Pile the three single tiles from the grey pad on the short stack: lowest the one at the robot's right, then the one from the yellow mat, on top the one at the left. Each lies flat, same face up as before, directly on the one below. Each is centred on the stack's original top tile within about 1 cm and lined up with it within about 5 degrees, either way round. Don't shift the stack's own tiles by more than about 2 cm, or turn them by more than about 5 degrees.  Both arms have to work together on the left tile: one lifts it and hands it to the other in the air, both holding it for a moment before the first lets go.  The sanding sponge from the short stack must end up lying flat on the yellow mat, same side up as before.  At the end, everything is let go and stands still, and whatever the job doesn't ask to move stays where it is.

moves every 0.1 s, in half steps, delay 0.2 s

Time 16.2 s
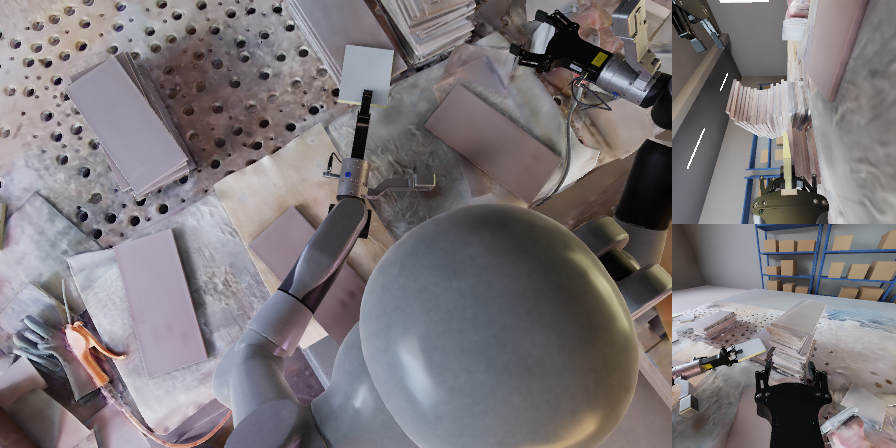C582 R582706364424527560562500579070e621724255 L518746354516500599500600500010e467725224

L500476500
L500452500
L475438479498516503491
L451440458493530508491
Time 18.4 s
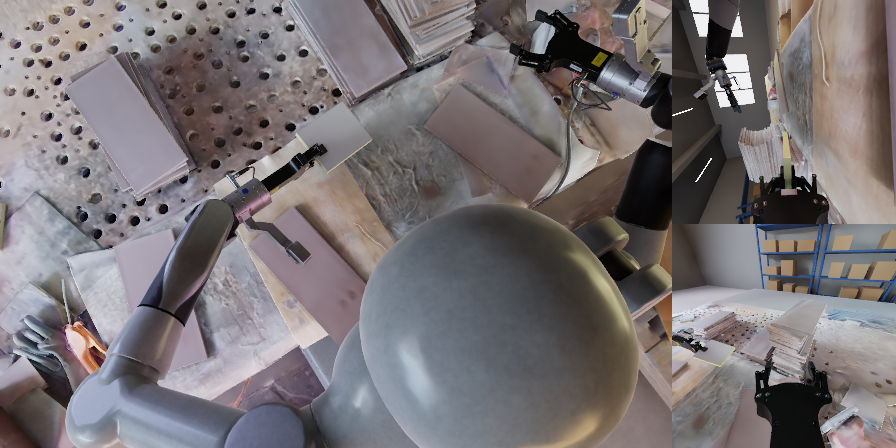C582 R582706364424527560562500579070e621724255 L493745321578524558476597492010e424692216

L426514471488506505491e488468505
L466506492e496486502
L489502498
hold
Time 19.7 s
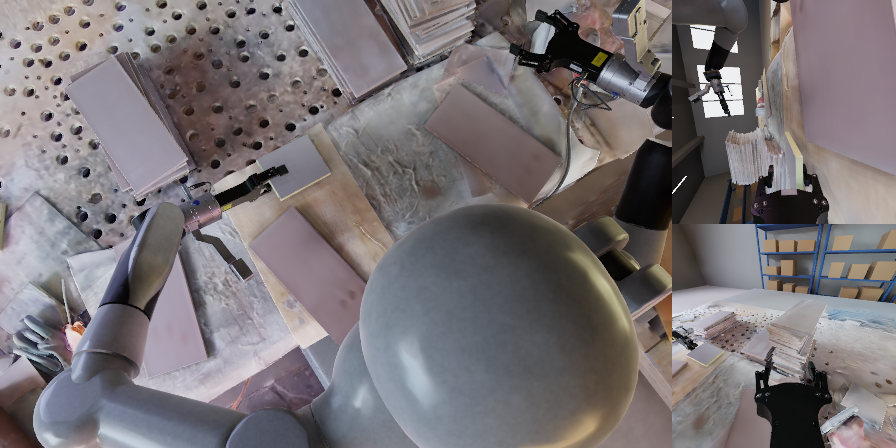C582 R582706364424527560562500579070e621724255 L475751312582532548472595484052e421683218

hold
L490500494
L479500488
L471502486
L471502486
L475502488
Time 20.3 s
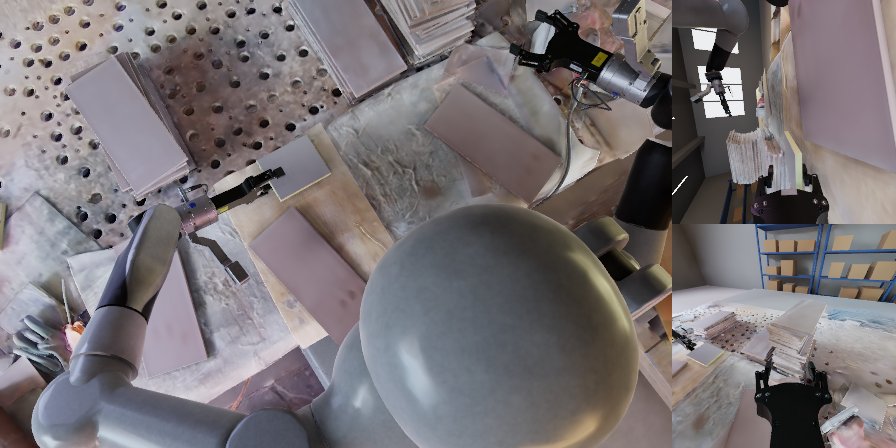C582 R582706364424527560562500579070e621724255 L473751311582532548472595484053e420683217

L478502490
L478460490
L476420489
L486438496
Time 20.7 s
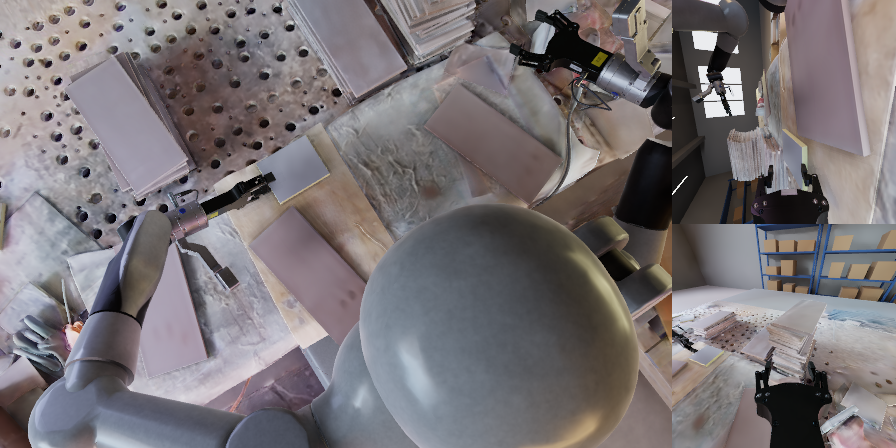C582 R582706364424527560562500579070e621724255 L468750308582532547472595484053e419681215

L495478501
hold
hold
hold
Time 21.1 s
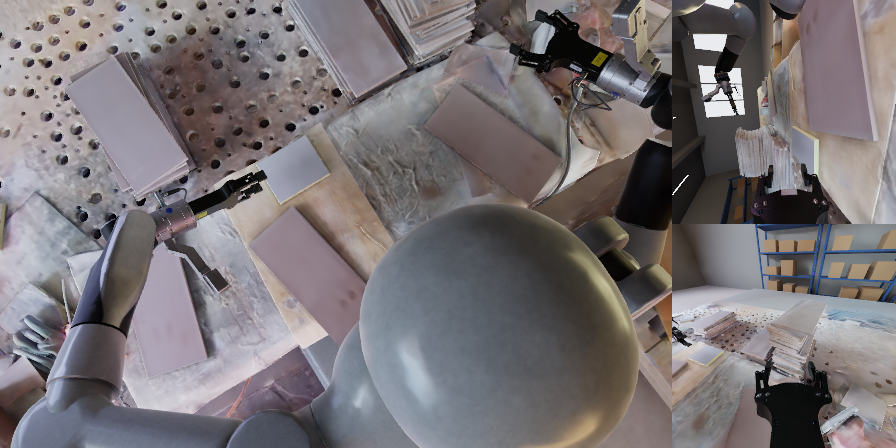C582 R582706364424527560562500579070e621724255 L466741307582532548472595484053e417676209

L510458478506486494481
L518418457512472486481
L518404441513468485488
L523406440513468485500
L515444462508482491500
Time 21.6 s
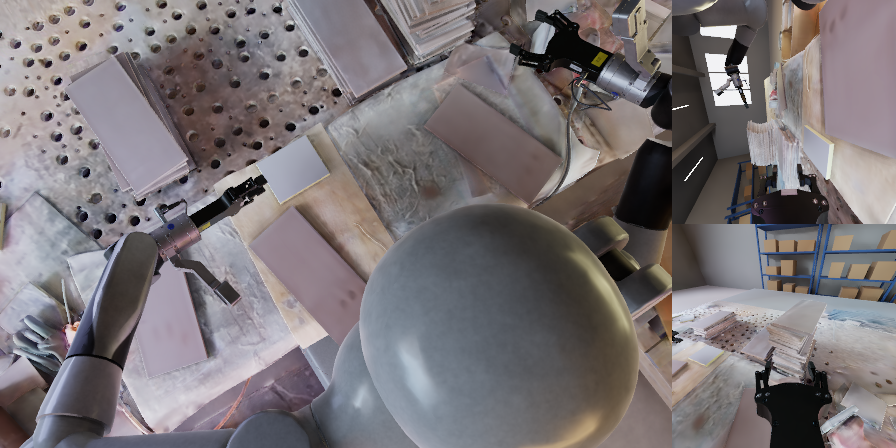C582 R582706364424527560562500579070e621724255 L468730302576524560479597486036e416673198

L505486484
hold
hold
hold
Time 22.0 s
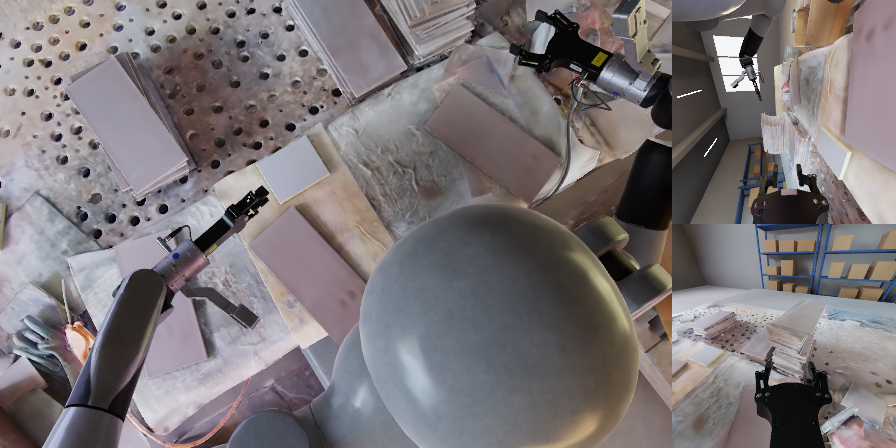C582 R582706364424527560562500579070e621724255 L470721296570518569486598489035e417668184

L501502498e500502500
L504504498e500504500
L509510496e502508501
L513514494501502498500e502512501
L519518490502502497500e502516501
L522522490503500495500e503520499
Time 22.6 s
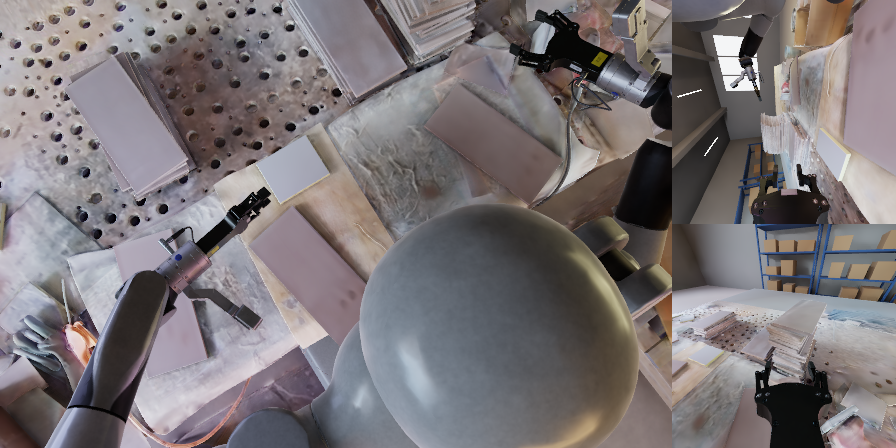C582 R582706364424527560562500579070e621724255 L471722295570517569486598489035e417669183

L527524486501500494500e505524496
L532524481502500492500e507528495
L534524478503500490500e509530492
L536528474503500490500e510532490
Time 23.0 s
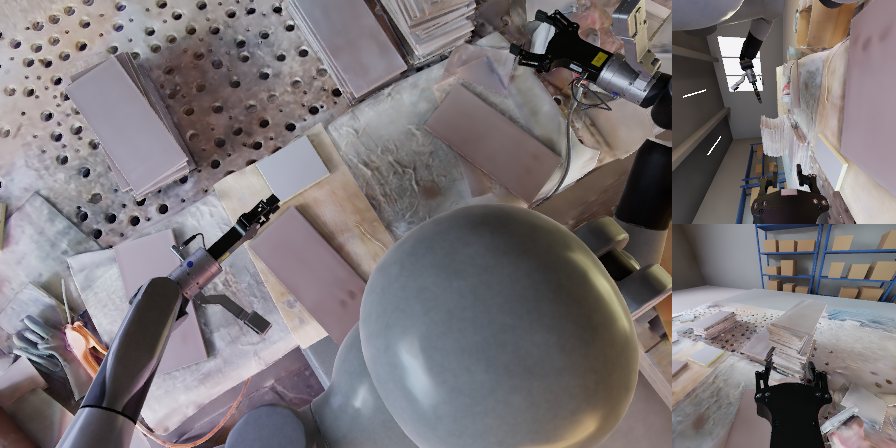C582 R582706364424527560562500579070e621724255 L475726293571514570489599491035e418673183

L537528473503498490500e512534486
L538528471503498490500e514534483
L536526465504498489500e519534479
L535526463503496488500e522534474
